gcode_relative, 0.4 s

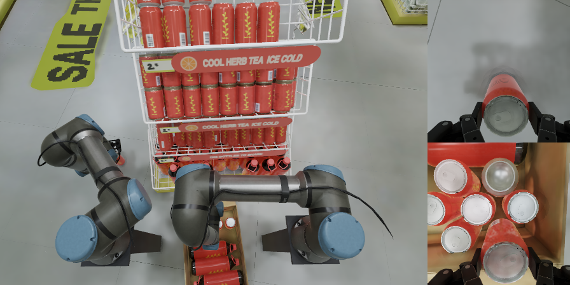R 154 93 166, 0 0 -100, -10 100 0, 65. L 551 659 102, 1 1 -100, -97 -26 -1, 64. Camera -28 -9 1564, 42 -1 -91, -1 -100 0

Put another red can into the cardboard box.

T1 G91 G1 X-0.2 Y-0.3 Z-44.6 A0.0 B0.0 C0.0 S45.4
T2 G91 G1 X-2.5 Y-0.9 Z39.0 A0.0 B0.0 C0.0 S45.1
